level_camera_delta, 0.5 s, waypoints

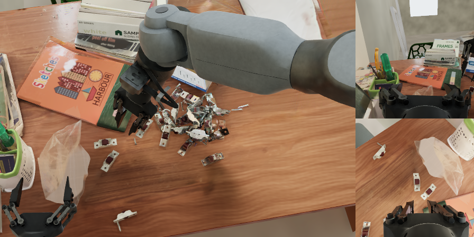R -118 922 394, -31 93 -18, -82 -17 55, 31. L -263 860 257, -4 27 96, 100 4 4, 89. Camera 1006, 0 91 41, 100 0 0

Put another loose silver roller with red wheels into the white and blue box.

R478521465497499500499
